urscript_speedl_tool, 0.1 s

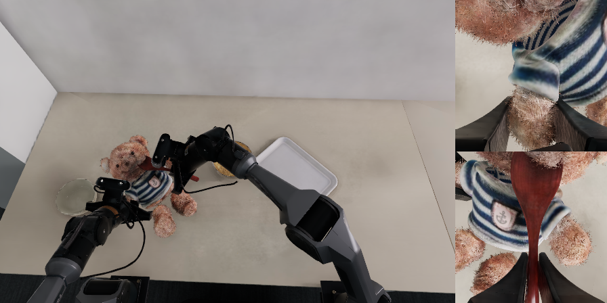R -157 687 325, -54 84 8, 18 2 98, 9. L -283 733 248, 0 84 54, 99 9 -15, 33. Camera 868, -1 87 49, 100 1 0

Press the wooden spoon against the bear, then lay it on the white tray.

speedl(in_tool([0.026, 0.001, 0.011, 0.00, 0.00, 0.00]), a=5) # right
rq_move(255) # right
speedl(in_tool([0.000, 0.000, 0.000, 0.00, 0.00, 0.00]), a=5) # left
rq_move(255) # left
